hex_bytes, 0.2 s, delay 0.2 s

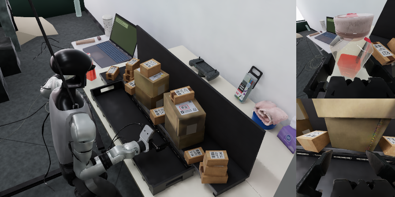R 51 919 845, 81 13 58, 58 2 -82, 82. L -347 885 1381, 46 29 84, 88 -3 -47, 59. Camera 994, -1 64 77, 100 1 0

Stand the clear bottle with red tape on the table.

8008008008008008000007CA7E98218357FA7F259C
